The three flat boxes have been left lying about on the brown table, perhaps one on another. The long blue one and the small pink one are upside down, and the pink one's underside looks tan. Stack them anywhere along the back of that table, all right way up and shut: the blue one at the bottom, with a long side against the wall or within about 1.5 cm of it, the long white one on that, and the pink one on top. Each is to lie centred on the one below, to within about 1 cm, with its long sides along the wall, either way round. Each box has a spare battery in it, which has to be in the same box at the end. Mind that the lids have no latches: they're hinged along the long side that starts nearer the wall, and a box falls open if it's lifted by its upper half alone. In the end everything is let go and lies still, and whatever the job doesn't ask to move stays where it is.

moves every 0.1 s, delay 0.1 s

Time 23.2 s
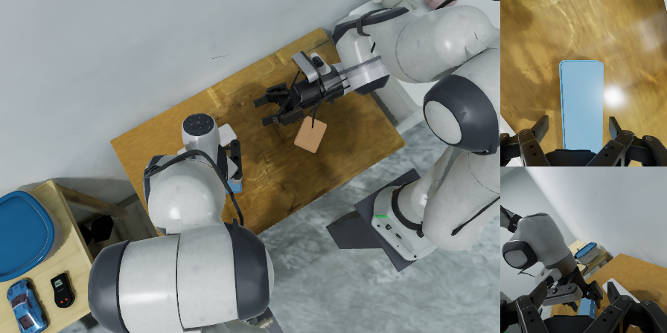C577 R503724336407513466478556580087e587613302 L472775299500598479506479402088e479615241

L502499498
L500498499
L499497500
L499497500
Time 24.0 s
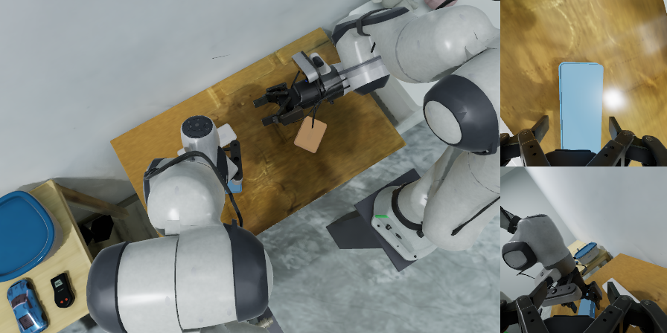C577 R503724336407513466478556580087e587613302 L472775298501598480508480402088e478615240

hold
hold
hold
hold
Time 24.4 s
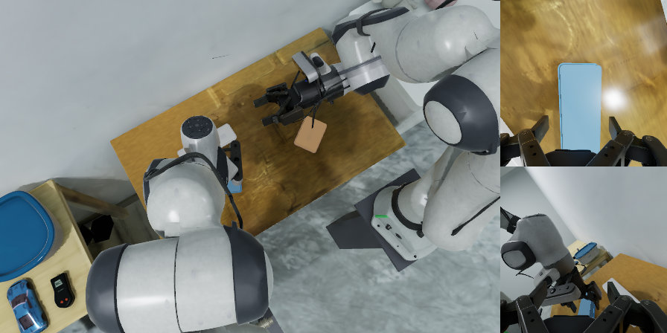C577 R503724336407513466478556580087e587613302 L473774298501598480507480402088e478615240

hold
L500500500499500500460
L500500500499500500460
L500500500499500500460
L500500500499500500460
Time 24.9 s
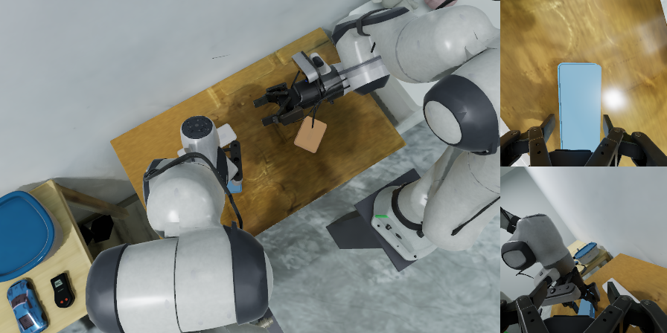C577 R503724336407513466478556580087e587613302 L473774298501598480507480402066e478615240

L500500500499500500460
L500500501500500500460
L500500501500500500460
hold
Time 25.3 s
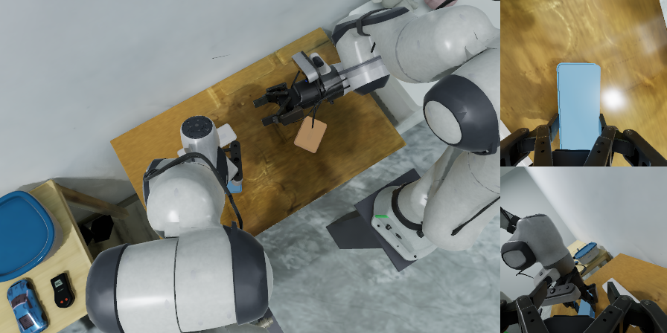C577 R503724336407513466478556580087e587613302 L473774298501598479507479402059e478615239

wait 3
L500483502500499498490
L501466504500498497490
L503454510500495490490
L505449515501492484490
L506455518502490480490
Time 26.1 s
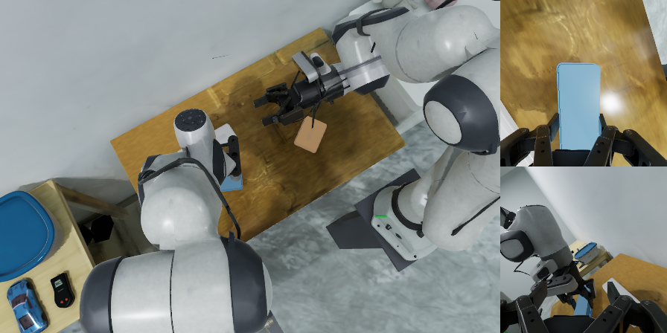C577 R503724336407513466478556580087e587613302 L474767299508597478509477403059e477613235

L505465519502489479490
L506475519501488478490
L506481520500488478490
L506483521500488478490
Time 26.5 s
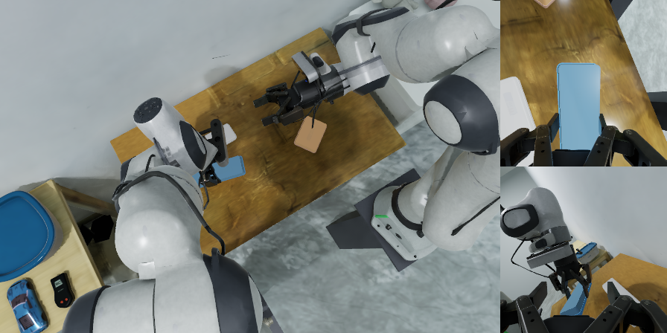C577 R503724336407513466478556580087e587613302 L477754304534592482515476404059e474611230

L505486523499488479490
L504488524499488479490
L503490524498488479490
L502490524498488478490
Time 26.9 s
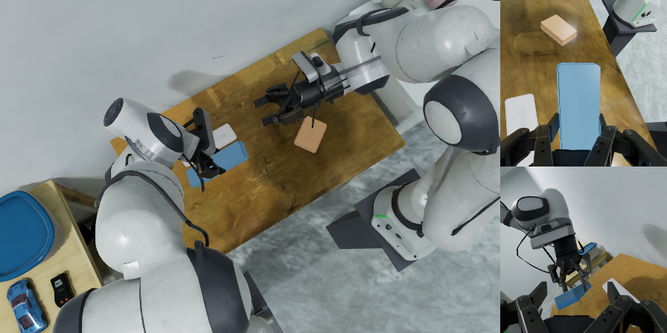C577 R503724336407513466478556580087e587613302 L481745310558581489520472406059e471611231

L501491523498488478490
L500491523498488478490
L499491522498488478490
L500491521497488478490
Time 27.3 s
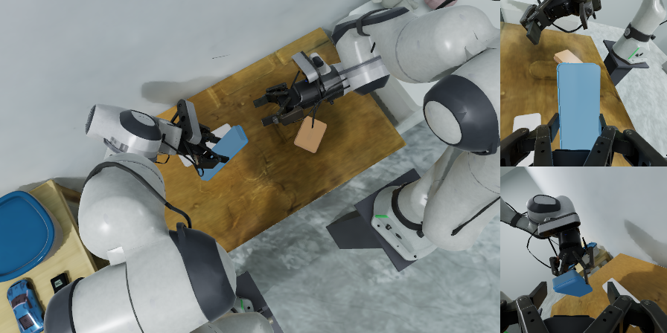C577 R503724336407513466478556580087e587613302 L484738317577563497523467408059e467614236

L500492521497488478490
L501492521497488478490
L501493520497489478490
L502493520496489477490
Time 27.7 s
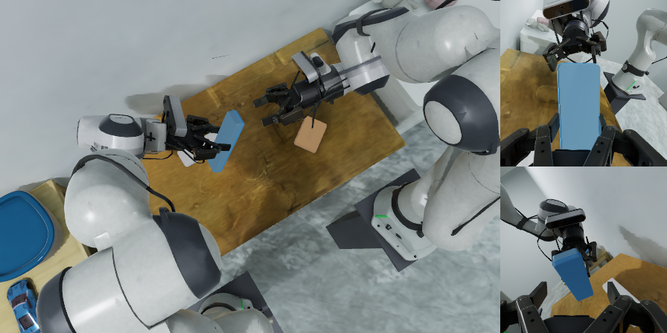C577 R503724336407513466478556580087e587613302 L486731323591542508526461411059e463617240

L502493520496489477490
L503494520496489477490
L504494519496489477490
L505494519496489477490
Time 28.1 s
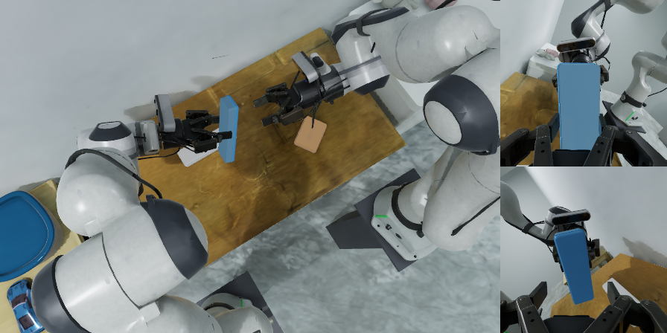C577 R503724336407513466478556580087e587613302 L488723330596518519525455415059e458621245

L505494518496489477490
L505497516496490479490
L505499513496492481490
L504505506495495487490
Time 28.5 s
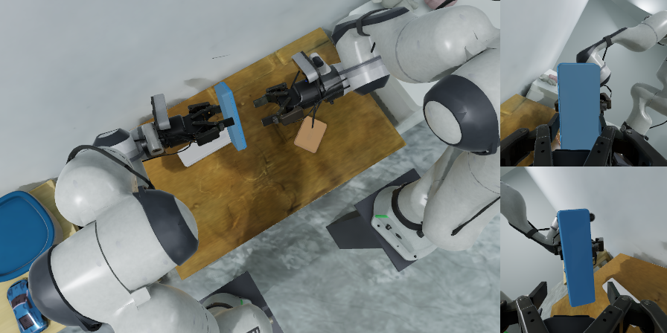C577 R503724336407513466478556580087e587613302 L489717336595495530524450417059e455625249

L503510501495498493490
L502513498495499497490
L501513497495500498490
L501513496495500499490
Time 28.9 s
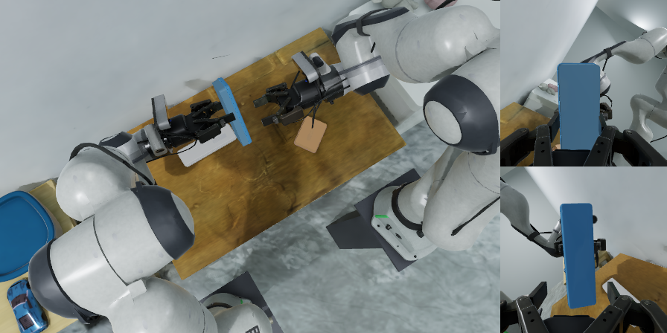C577 R503724336407513466478556580087e587613302 L490715338593487533522448418059e453627250

L502513496495500499490
L502513496495500499490
L502511497495500499490
L501508498496500500490
